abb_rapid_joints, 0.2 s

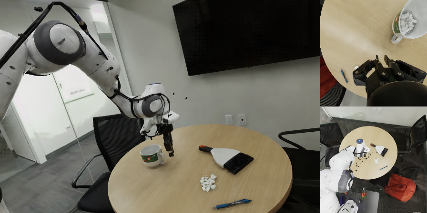R joints 2 41 -6 -103 6 144 55, 648 -44 114, 0 -1 -100, 89 45 0, 28. Camera -14 -514 560, 79 56 -25, 52 -83 -23
MoveAbsJ [2.4,41.0,-6.4,-103.5,5.5,144.4,55.1], vmax, fine, tool0;
g_MoveTo 28.1;

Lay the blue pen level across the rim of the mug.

MoveAbsJ [-4.9,36.0,-6.1,-112.2,6.0,148.2,44.6], vmax, fine, tool0;
g_MoveTo 33.7;
